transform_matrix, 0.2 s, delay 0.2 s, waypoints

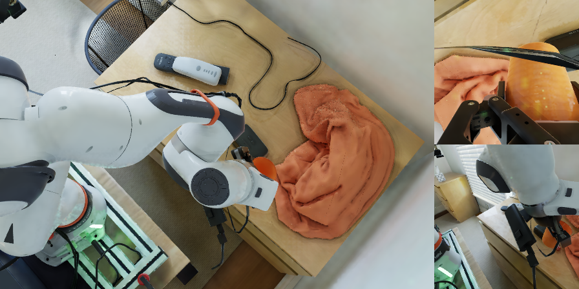R 380 -266 121, 39 -6 -92, 39 91 11, 73. Camera 163 -351 1281, 17 17 -97, 72 -69 0
matrix: -0.831 0.392 0.394 0.380 0.402 0.914 -0.060 -0.266 -0.383 0.108 -0.917 0.121; gripper: 0.073

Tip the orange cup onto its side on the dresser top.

matrix: -0.750 0.662 -0.015 0.396 0.645 0.735 0.208 -0.159 0.149 0.147 -0.978 0.121; gripper: 0.033
